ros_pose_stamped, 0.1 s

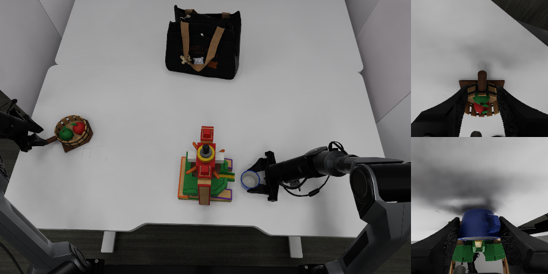R 262 -144 25, 0 66 -75, -100 2 2, 57. L 371 512 66, 18 -28 -94, 86 51 1, 43. Camera -3 -9 848, 44 1 -90, 3 -100 0
right_pose: {position: {x: 0.2621, y: -0.1436, z: 0.0252}, orientation: {x: -0.650, y: 0.672, z: 0.256, w: 0.246}}
right_gripper: {position: 0.0565}
left_pose: {position: {x: 0.3710, y: 0.5116, z: 0.0661}, orientation: {x: 0.491, y: 0.855, z: -0.077, w: 0.147}}
left_gripper: {position: 0.0434}

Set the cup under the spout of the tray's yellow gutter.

right_pose: {position: {x: 0.2634, y: -0.1391, z: 0.0241}, orientation: {x: -0.650, y: 0.672, z: 0.256, w: 0.247}}
right_gripper: {position: 0.0504}
left_pose: {position: {x: 0.3696, y: 0.5117, z: 0.0631}, orientation: {x: 0.486, y: 0.857, z: -0.083, w: 0.149}}
left_gripper: {position: 0.0428}
